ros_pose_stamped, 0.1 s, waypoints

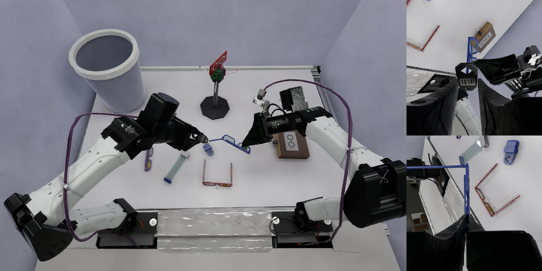R 236 -103 184, 7 87 -49, 46 -47 -75, 3. L 219 60 254, 46 -47 -75, 66 -38 64, 25. Camera -112 42 851, 49 0 -87, -1 -100 0
right_pose: {position: {x: 0.2361, y: -0.1035, z: 0.1836}, orientation: {x: -0.843, y: -0.189, z: -0.151, w: 0.480}}
right_gripper: {position: 0.0029}
left_pose: {position: {x: 0.2192, y: 0.0595, z: 0.2540}, orientation: {x: 0.826, y: 0.440, z: 0.097, w: 0.339}}
left_gripper: {position: 0.0251}

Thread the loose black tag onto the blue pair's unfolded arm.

right_pose: {position: {x: 0.2361, y: -0.1035, z: 0.1816}, orientation: {x: -0.845, y: -0.186, z: -0.147, w: 0.479}}
right_gripper: {position: 0.0000}
left_pose: {position: {x: 0.2231, y: 0.0555, z: 0.2440}, orientation: {x: 0.829, y: 0.437, z: 0.096, w: 0.336}}
left_gripper: {position: 0.0000}
